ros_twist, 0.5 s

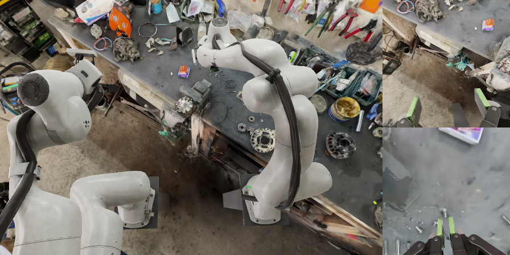R 663 -102 45, 0 0 -100, 98 20 0, 11. L 354 354 401, 50 -1 -87, -2 -100 0, 87. Camera -45 32 1088, 33 0 -94, -3 -100 -1

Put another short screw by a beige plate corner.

right_twist: {linear: {x: -0.001, y: 0.001, z: -0.032}, angular: {x: -0.01, y: 0.01, z: 0.01}}
right_gripper: {position: 0.011}
left_twist: {linear: {x: 0.000, y: 0.000, z: 0.000}, angular: {x: 0.00, y: 0.00, z: 0.00}}
left_gripper: {position: 0.087}
